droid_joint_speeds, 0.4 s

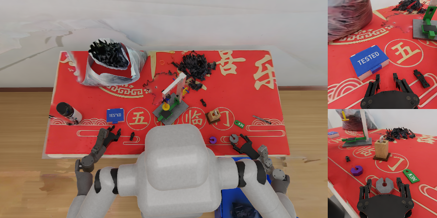R joints -53 32 20 -76 42 -44 60, 182 -373 43, 79 57 -21, 59 -81 1, 65. L joints 53 32 -17 -108 -24 -5 -31, 283 303 35, 78 -44 -45, -48 -88 2, 34. Camera 0 44 1200, 32 -1 -95, -5 -100 0

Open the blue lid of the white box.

[0.00, 0.00, 0.00, 0.00, 0.00, 0.00, 0.00, 0.10, 0.00, 0.00, 0.00, 0.00, 0.00, 0.00, 0.00, 0.57]
